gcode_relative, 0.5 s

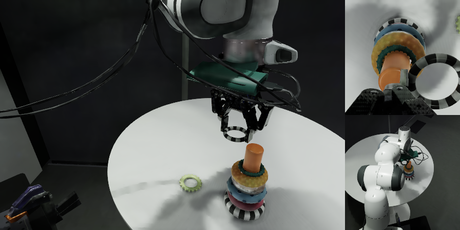R 581 -287 221, 1 -1 -100, -2 100 -1, 59. Camera 193 -489 500, 60 64 -48, 72 -69 -3

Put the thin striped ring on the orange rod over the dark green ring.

G91 G1 X9.7 Y-26.1 Z0.2 A0.0 B0.0 C0.0 S42.3
